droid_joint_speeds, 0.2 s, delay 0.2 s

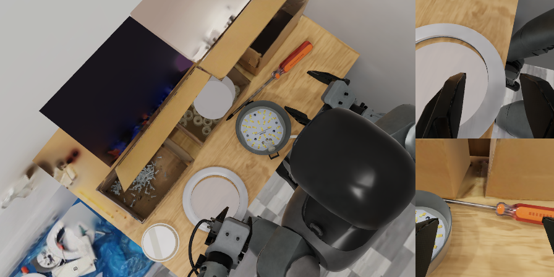R joints 47 -15 12 -45 5 0 6, 161 -142 64, 93 16 -34, 16 -99 -2, 82. L joints 40 30 23 -41 -5 3 -74, 84 128 38, 25 -76 -59, -95 -32 1, 43. Camera 133 164 1010, 11 -11 -99, -73 -69 0

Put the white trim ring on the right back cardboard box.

[0.00, 0.00, 0.00, 0.00, 0.00, 0.00, 0.00, 0.00, 0.00, 0.01, -0.01, 0.03, -0.01, -0.02, 0.01, 0.48]
